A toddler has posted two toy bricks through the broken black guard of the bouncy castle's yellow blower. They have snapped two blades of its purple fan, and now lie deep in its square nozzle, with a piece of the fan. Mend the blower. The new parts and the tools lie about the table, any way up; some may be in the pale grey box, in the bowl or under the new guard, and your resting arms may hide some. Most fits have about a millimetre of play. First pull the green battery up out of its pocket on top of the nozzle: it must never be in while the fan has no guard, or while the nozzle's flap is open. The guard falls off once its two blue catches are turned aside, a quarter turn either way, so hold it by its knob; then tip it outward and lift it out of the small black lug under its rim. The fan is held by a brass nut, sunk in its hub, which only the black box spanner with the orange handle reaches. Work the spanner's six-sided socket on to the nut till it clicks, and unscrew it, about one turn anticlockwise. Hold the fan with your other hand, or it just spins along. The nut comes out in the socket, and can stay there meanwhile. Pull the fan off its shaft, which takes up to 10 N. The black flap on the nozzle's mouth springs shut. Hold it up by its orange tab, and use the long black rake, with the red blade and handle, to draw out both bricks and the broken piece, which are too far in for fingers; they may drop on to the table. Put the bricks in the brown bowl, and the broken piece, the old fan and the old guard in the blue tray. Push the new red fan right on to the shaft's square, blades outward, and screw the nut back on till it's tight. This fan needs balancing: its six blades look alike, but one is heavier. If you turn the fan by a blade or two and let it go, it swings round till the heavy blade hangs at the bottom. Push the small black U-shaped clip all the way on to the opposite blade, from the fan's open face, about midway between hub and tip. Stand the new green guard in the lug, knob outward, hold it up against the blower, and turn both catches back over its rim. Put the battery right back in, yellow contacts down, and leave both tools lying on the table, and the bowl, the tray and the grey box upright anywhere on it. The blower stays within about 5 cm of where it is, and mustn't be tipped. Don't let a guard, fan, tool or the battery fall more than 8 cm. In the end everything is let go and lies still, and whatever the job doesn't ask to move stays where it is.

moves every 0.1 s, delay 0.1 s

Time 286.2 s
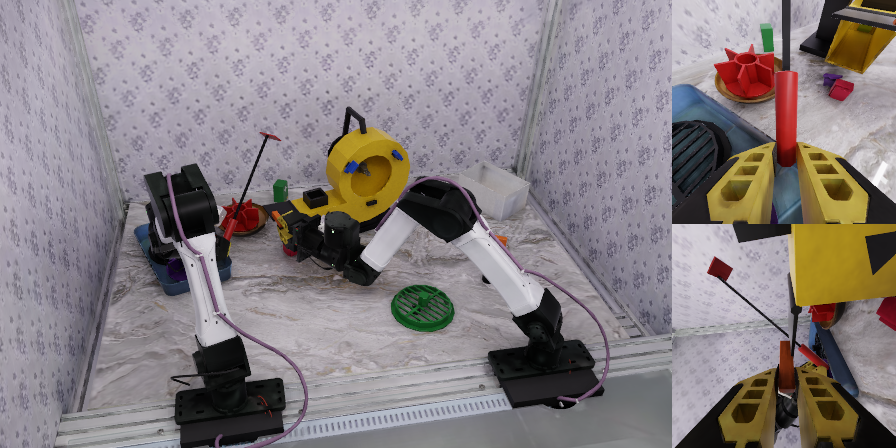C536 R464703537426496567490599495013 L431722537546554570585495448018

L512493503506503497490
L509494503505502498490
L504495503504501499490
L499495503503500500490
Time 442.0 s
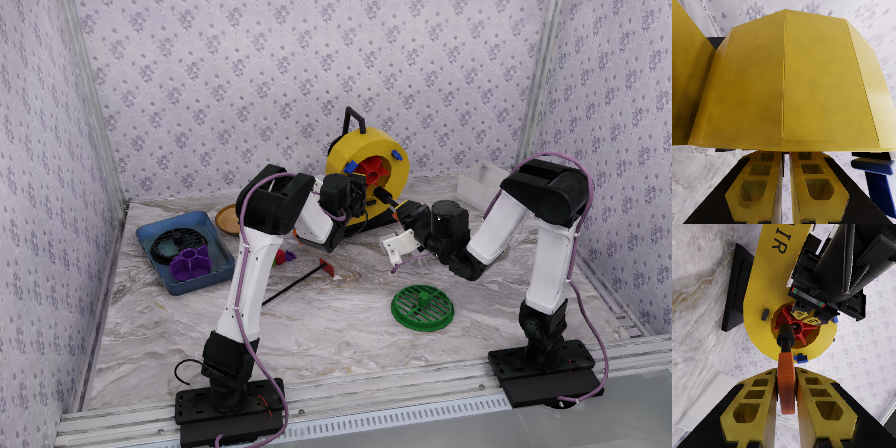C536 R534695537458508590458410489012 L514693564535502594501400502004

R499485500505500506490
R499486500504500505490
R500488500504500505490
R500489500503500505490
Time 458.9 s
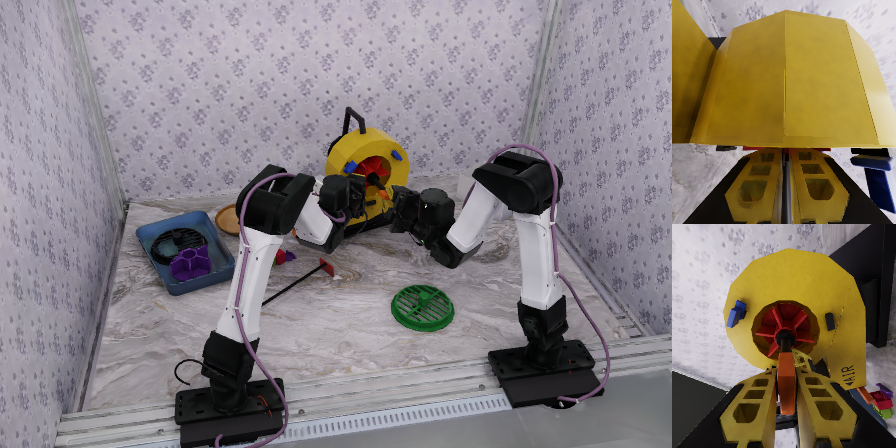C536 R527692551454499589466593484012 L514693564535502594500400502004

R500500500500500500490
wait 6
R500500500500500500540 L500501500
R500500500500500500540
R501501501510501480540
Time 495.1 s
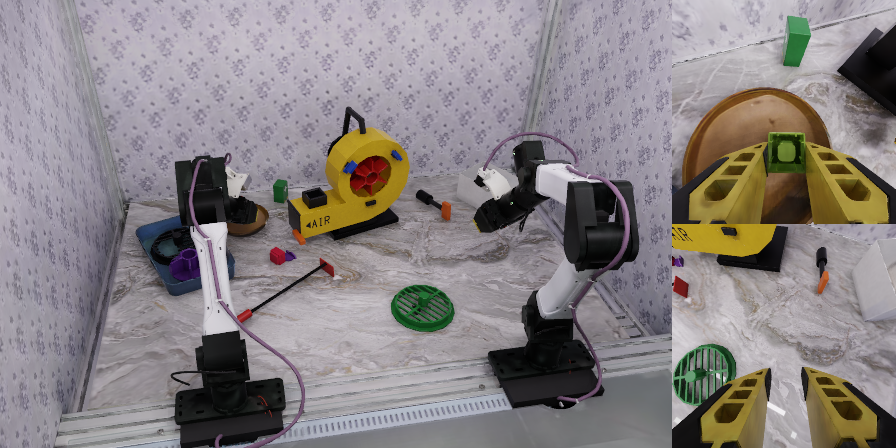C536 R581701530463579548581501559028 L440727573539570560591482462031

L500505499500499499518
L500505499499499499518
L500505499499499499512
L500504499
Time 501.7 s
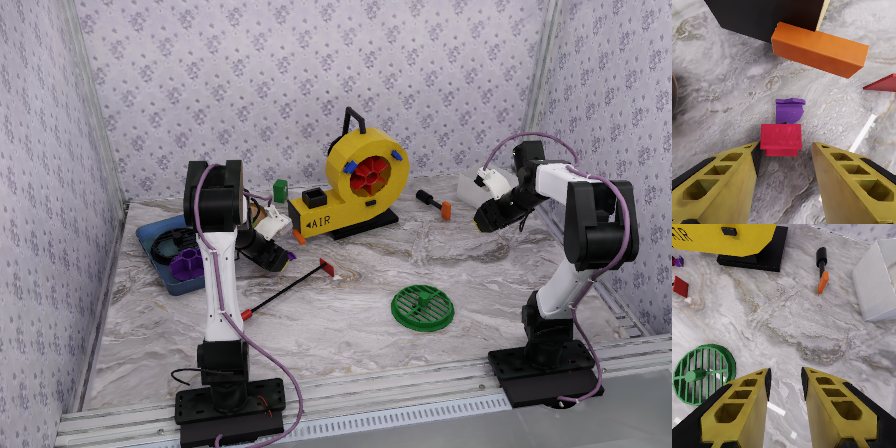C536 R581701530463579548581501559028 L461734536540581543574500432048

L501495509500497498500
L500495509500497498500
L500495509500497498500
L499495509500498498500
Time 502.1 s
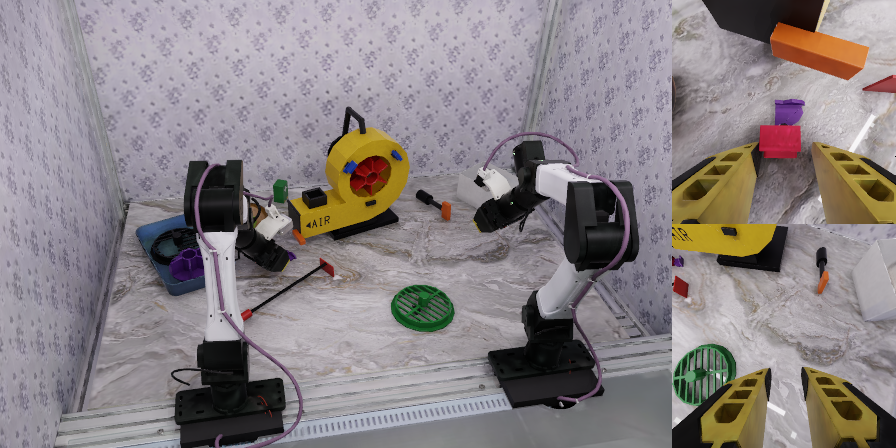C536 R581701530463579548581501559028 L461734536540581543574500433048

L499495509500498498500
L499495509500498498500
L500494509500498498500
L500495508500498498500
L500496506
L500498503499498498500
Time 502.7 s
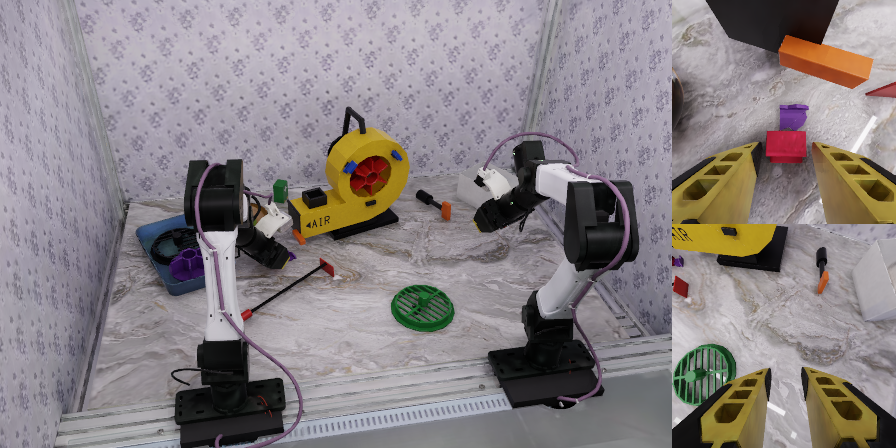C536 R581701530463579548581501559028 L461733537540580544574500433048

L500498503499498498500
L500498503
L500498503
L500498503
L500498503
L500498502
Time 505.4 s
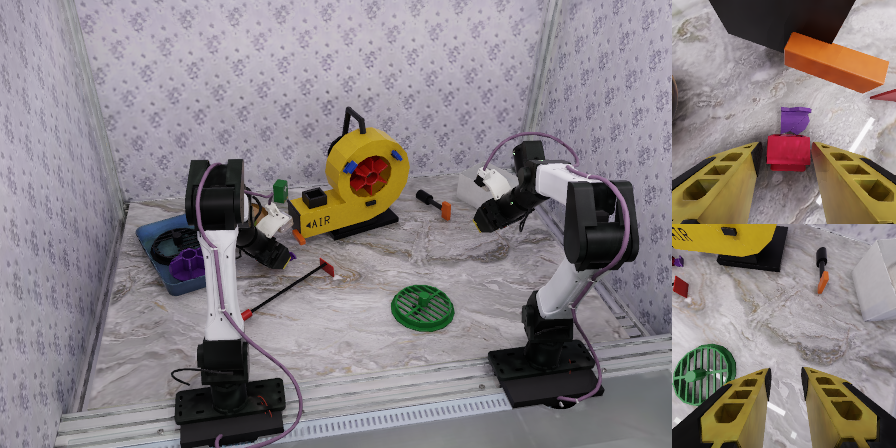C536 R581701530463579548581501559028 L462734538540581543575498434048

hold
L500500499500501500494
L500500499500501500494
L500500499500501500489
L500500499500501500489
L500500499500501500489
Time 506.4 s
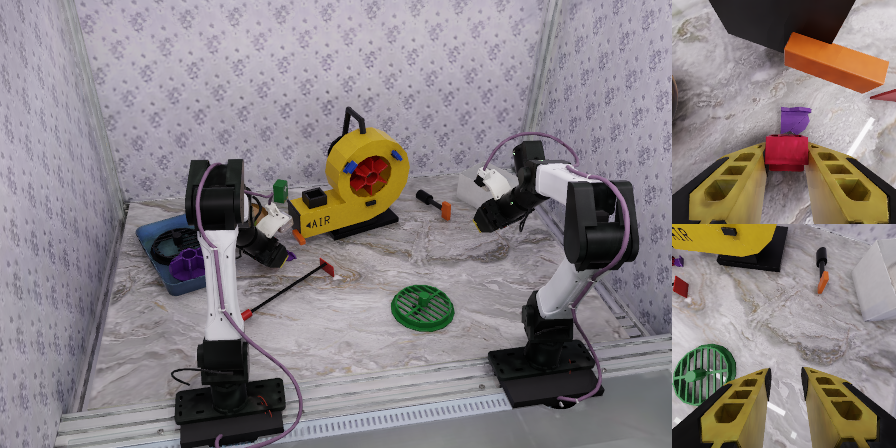C536 R581701530463579548581501559028 L462734538540581543575498434031

L498491497500501500494
L495482494500500500504
L493470491
L492459489
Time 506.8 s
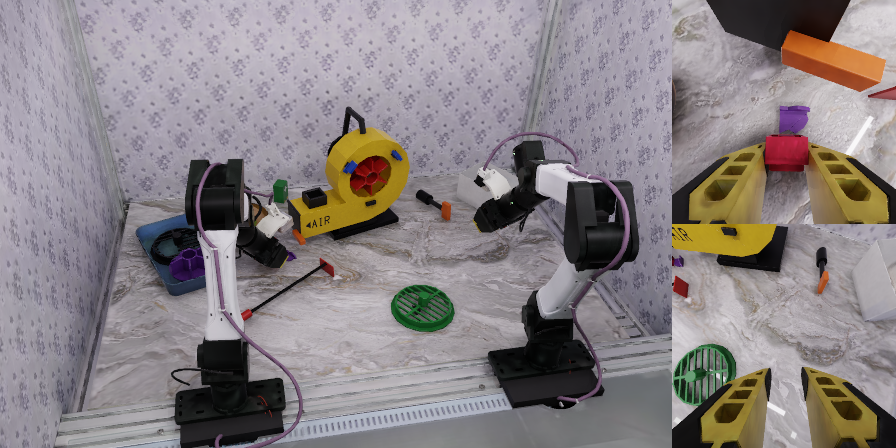C536 R581701530463579548581501559028 L462733537540582541574497433031

L489447490
L489442491
L493457491
L497475491
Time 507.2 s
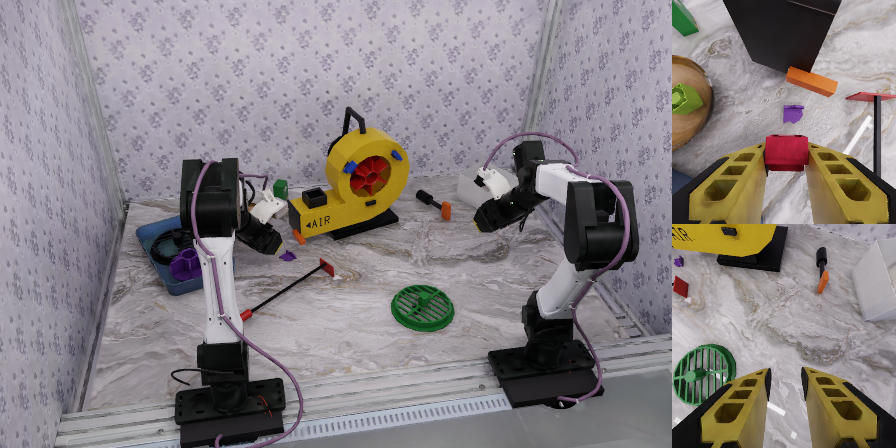C536 R581701530463579548581501559028 L458718536539581544575500434031

L499490490498501498500
L499495492
L499493495
L499492497
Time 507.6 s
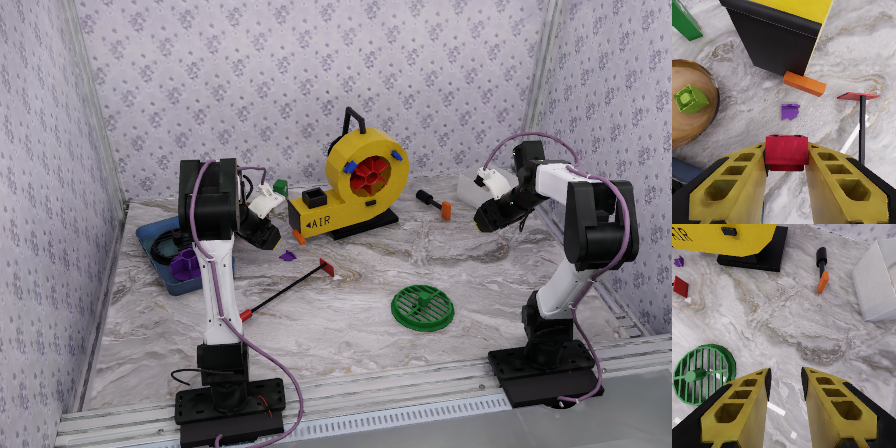C536 R581701530463579548581501559028 L459718534540582542574498433031

L498491498
L498491499
L498491499
L498491499
L499491499
L499491499
L499491499
L498491499
L499491499
L499491499
L499491499
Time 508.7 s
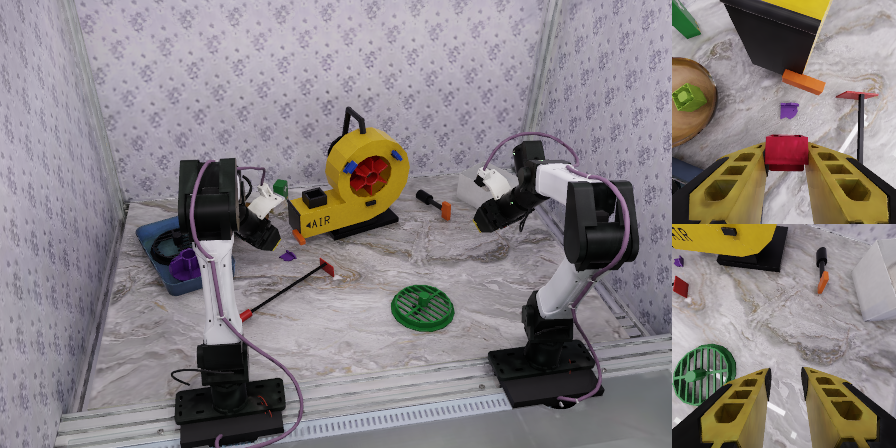C536 R581701530463579548581501559028 L459718534540582541574497433031

L499491499
L499491500
L499491500
L499491500
L499491500
L499491500
L499491500
L499491500
L499492500
L499493500
L500496500
hold
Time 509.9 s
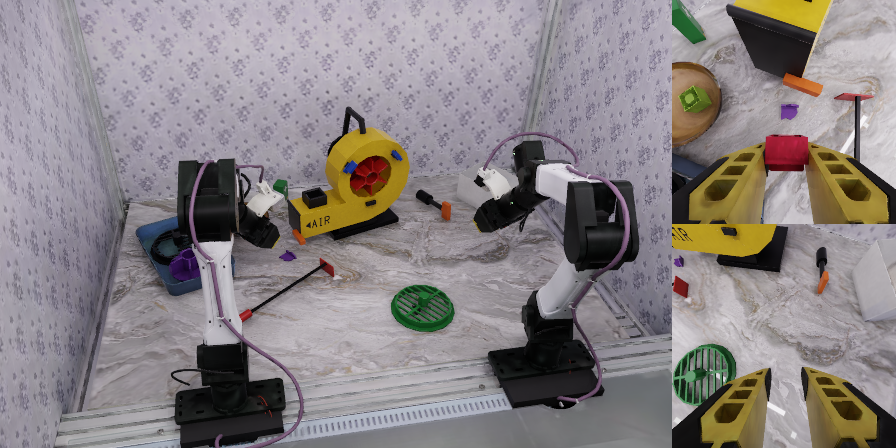C536 R581701530463579548581501559028 L458716534541581543574498433031

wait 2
L491498512502499503500
L481497524503498506500
L475497533504498508500
L470506536502497510500
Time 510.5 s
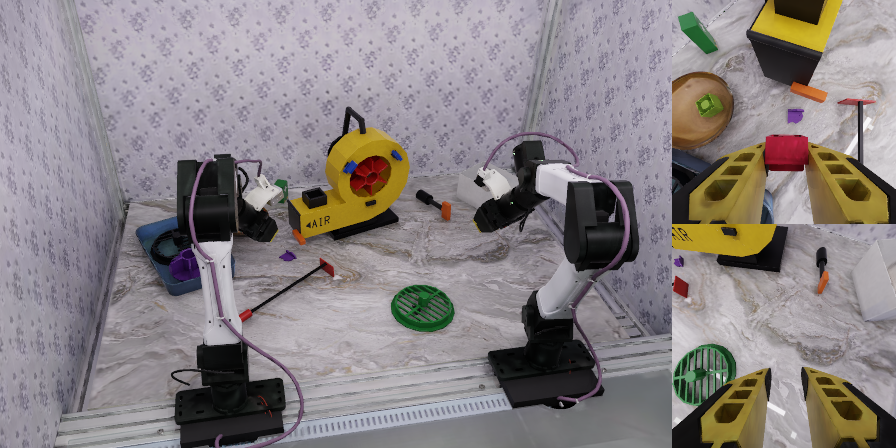C536 R581701530463579548581501559028 L455710540539578549575504434031

L468518532499496512500
L469522528498495512500
L467519530499495513500
L466517532499495514500
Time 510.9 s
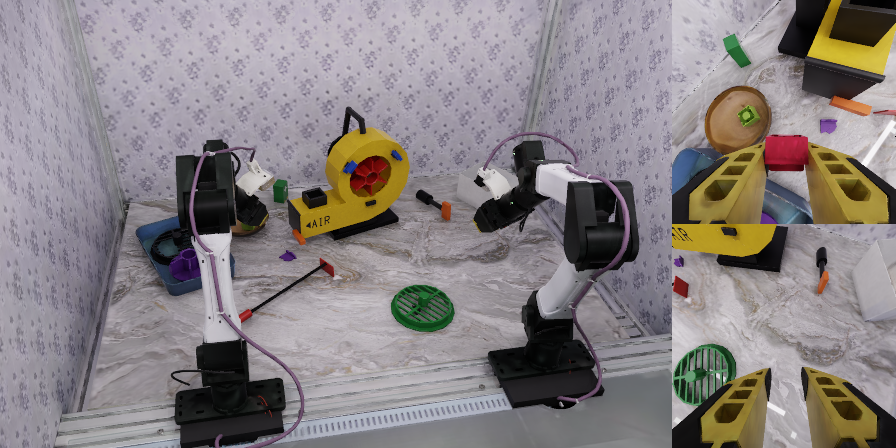C536 R581701530463579548581501559028 L448709551532579553575513436031

L466516533500494513500
L465518533499494513500
L465520532499494513500
L465521532499494513500
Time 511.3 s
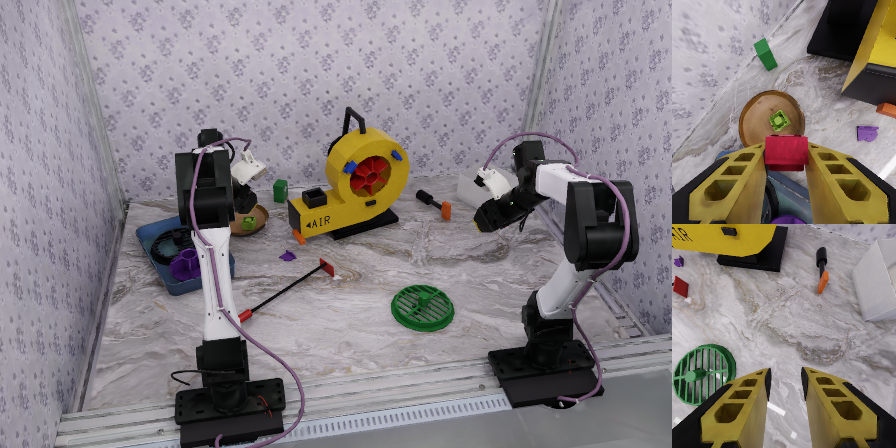C536 R581701530463579548581501559028 L440707561523578558576523439031

L470533525498494512500
L475543518497495510500
L480545512496496508500
L484542511498496507500
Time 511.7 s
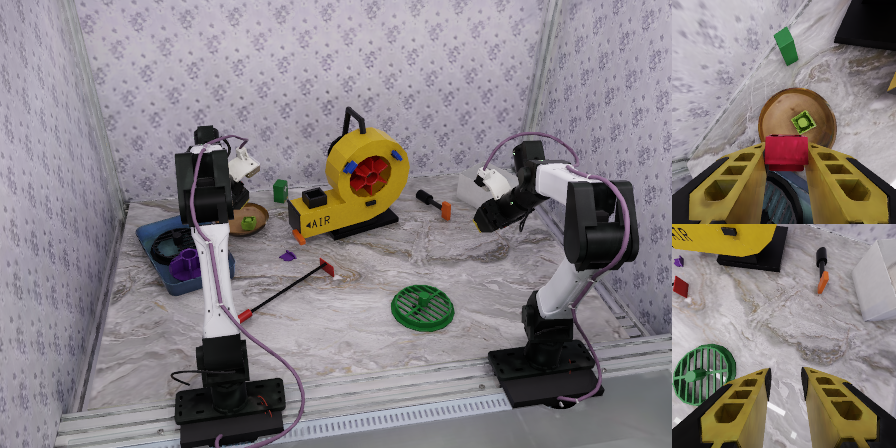C536 R581701530463579548581501559028 L434713568516580557575528440031

L487535511500496506500
L489531511502497505500
L490534508500497504500
L491536504498497504500
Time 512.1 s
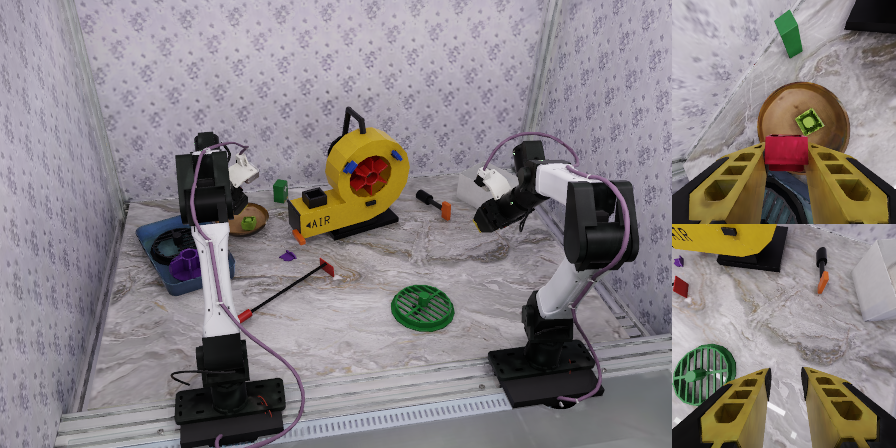C536 R581701530463579548581501559028 L433714571514579560575531441031

L492539500497497504500
L492540499497497504500
L492541499497497503500
L492540500497497503500
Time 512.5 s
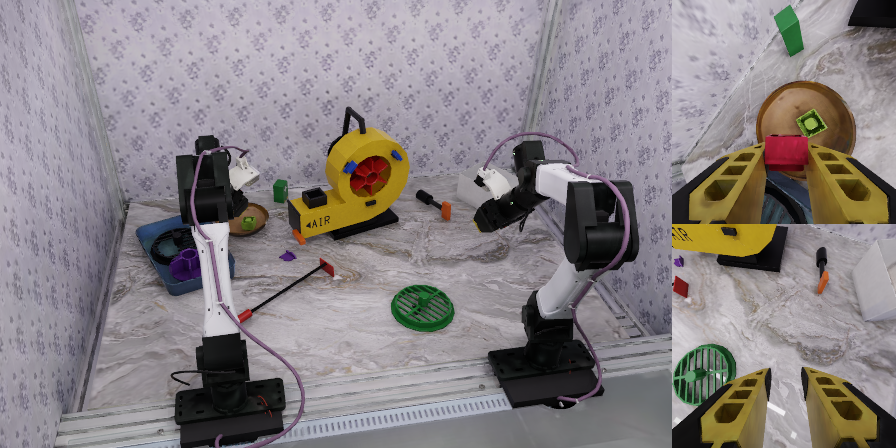C536 R581701530463579548581501559028 L433717571514579560575531441031

L492539500497497503500
L492537499497497503500
L492534499497497503500
L492532499497497503500
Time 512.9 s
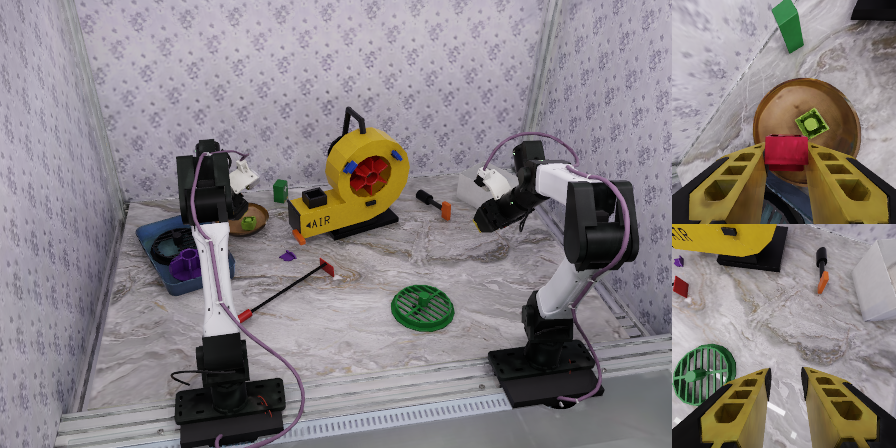C536 R581701530463579548581501559028 L433719571514579560575532441031

L493532499497497503500
L493532498496497503500
L493532498496497503500
L493532498496497503500
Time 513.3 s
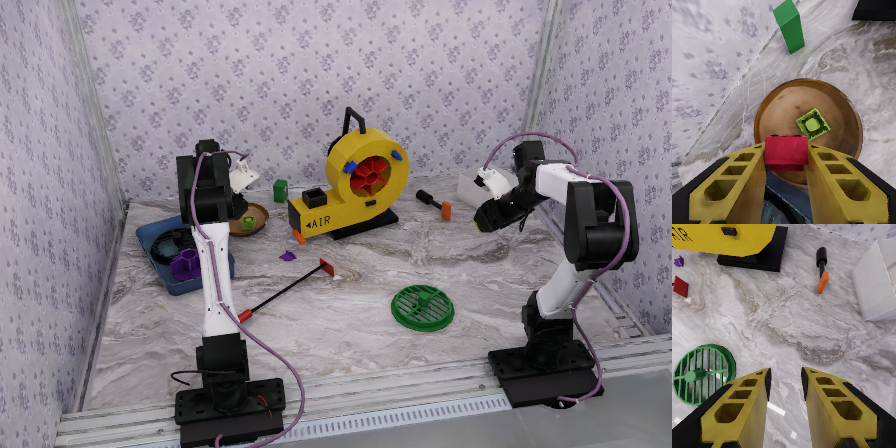C536 R581701530463579548581501559028 L432719571514578561575532442031

L493533498496497503500
L493532498496497503500
L493532498496497503500
L493532498496497503500
L493532498496497503500
L493532498496497503500
L494529497496497503500
L495518497497498502500
L497504501
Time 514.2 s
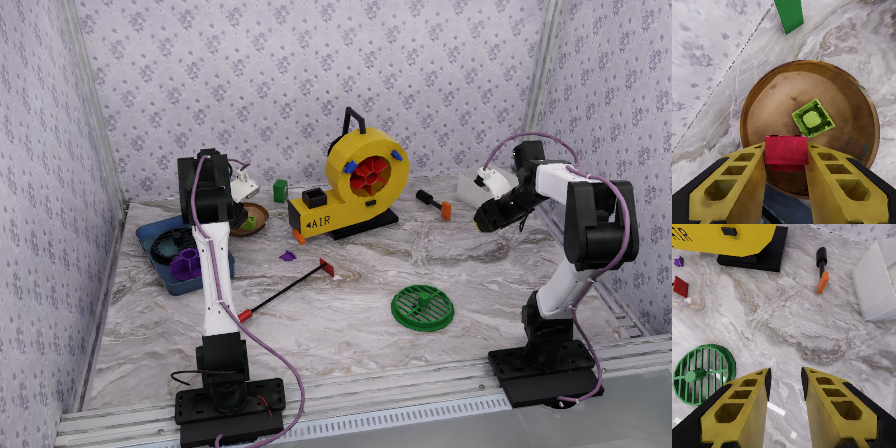C536 R581701530463579548581501559028 L431728570511582557575530441031

L498497503
L499498501
L499497502
L499498501
L499498501
L499497502
L499498501
L499498501
L499497502
L499498501501499501518
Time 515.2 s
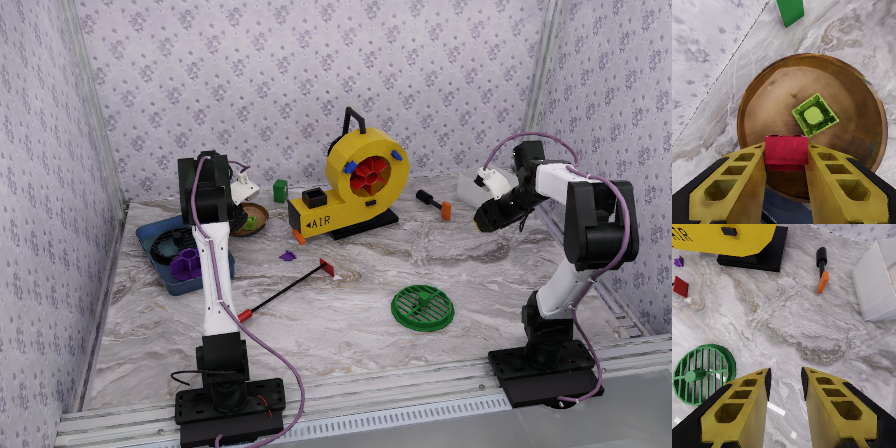C536 R581701530463579548581501559028 L431728570511581557575531442031

L499498502501499501518
L500498501501499500512
hold
L500500498
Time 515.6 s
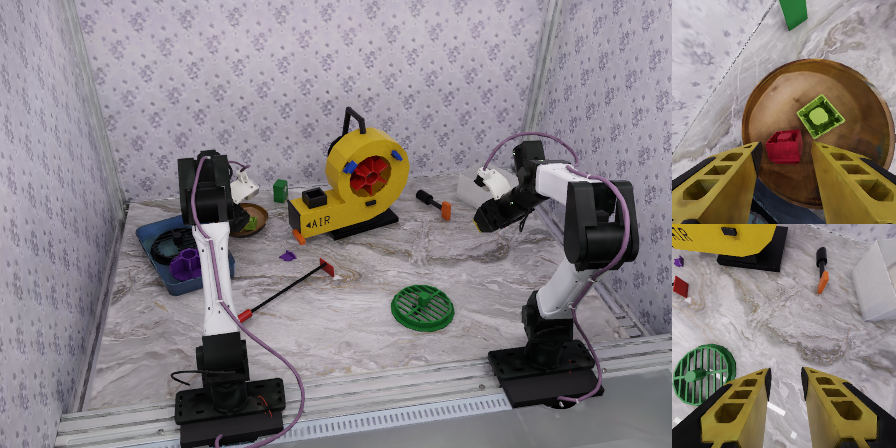C536 R581701530463579548581501559028 L431727571510580559575533442048

L500500498
L500481492
L499463487
L505457475500500497500
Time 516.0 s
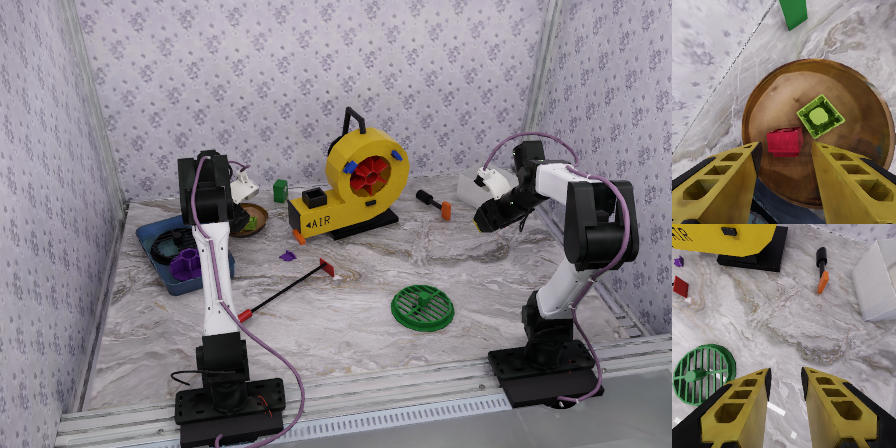C536 R581701530463579548581501559028 L431727571510581558575532442048

L512451465502502495500
L516454467503502494500
L524466469505504490500
L530480468505505487500
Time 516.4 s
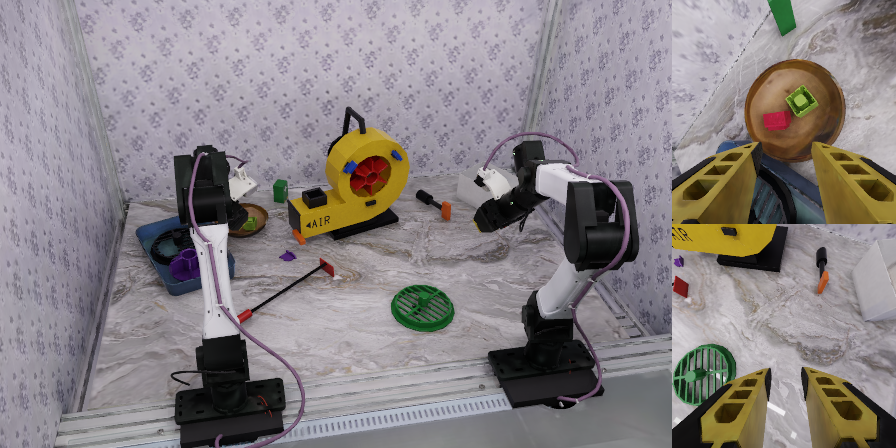C536 R581701530463579548581501559028 L432718561512580558575531442048

L535489464506506485500
L528483479508504488500
L529475485511504487500
L531470487514504487500
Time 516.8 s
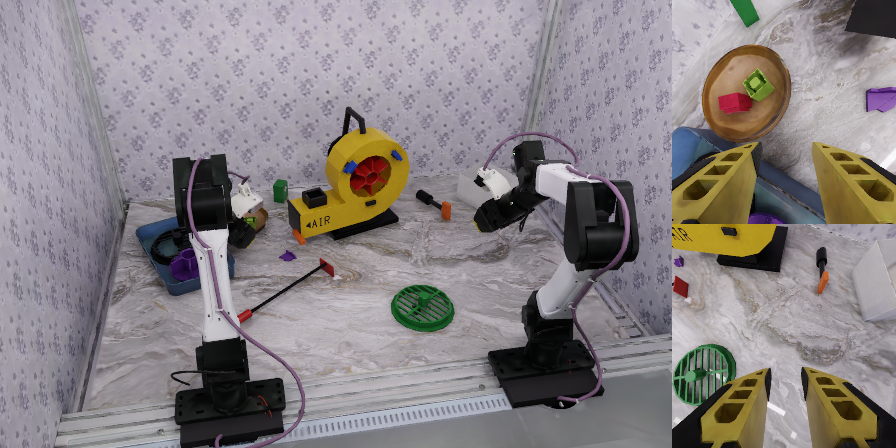C536 R581701530463579548581501559028 L439724548522580555576522439048

L537474478513505485500
L531474485511504487500
L532475487511504486500
L534476486512505486500
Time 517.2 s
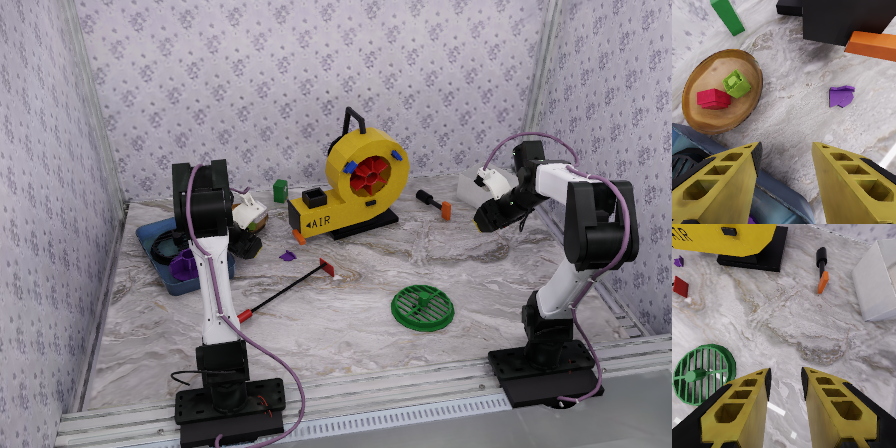C536 R581701530463579548581501559028 L445724540530575559577517439048

L536479479511505486500
L533478483511505487500
L529479498510504488500
L526481508509504490500
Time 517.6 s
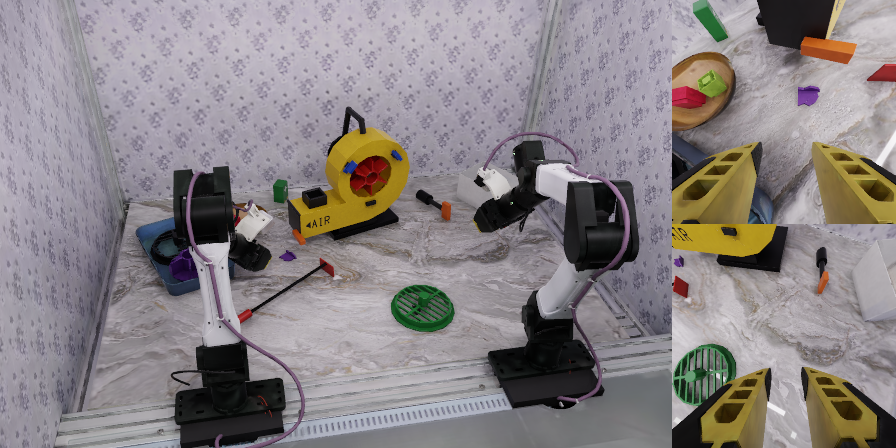C536 R581701530463579548581501559028 L452726532538570560577512438048

L524484512507503491500
L522490509504503492500
L520496506502503493500
L518498504501503493500
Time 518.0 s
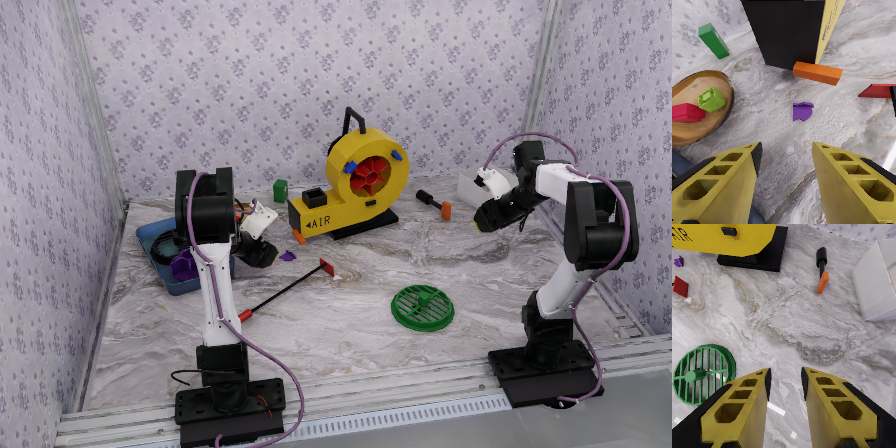C536 R581701530463579548581501559028 L456725535541566563577513437048

L518497504501503493500
L518497504501502493500
L518497505501502493500
L516495504501502494500
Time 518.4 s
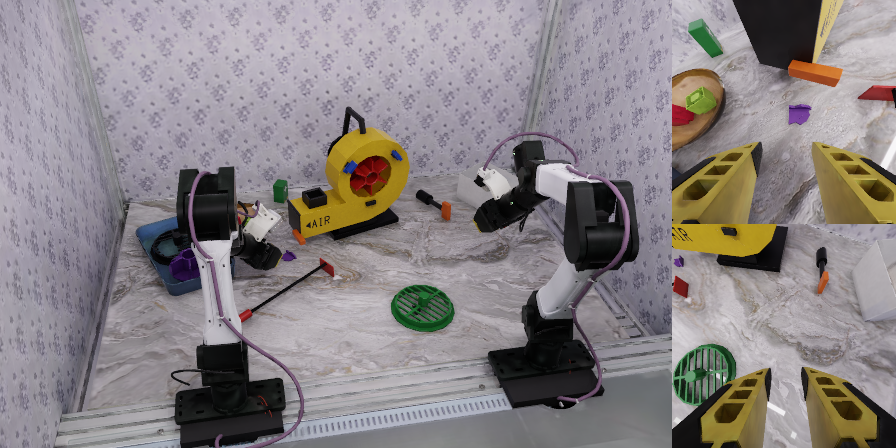C536 R581701530463579548581501559028 L458727535542566562577511437048

L513494503501502494500
L511491502502502495500
L511491502502502495500
L511492501501502495500
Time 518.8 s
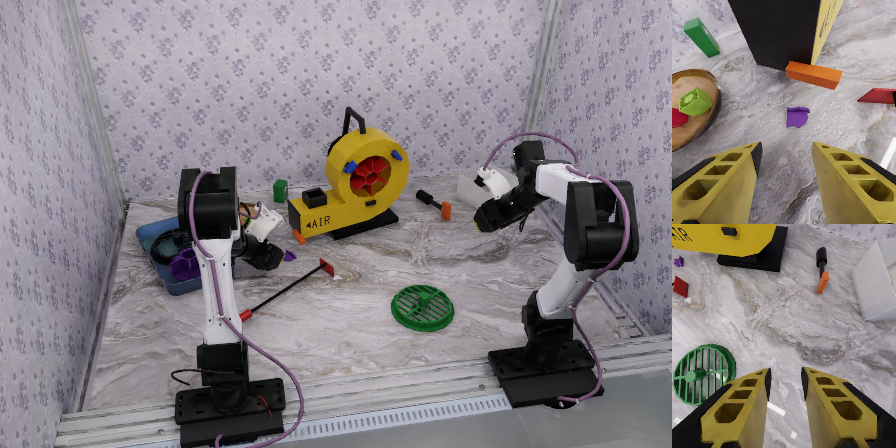C536 R581701530463579548581501559028 L459727536542565563577511437048

L511492501501502495500
L511493500501503495500
L511493500501503495500
L511493500501503495500
L511493501501503495500
L510493501501502496500
L509493501501502496500
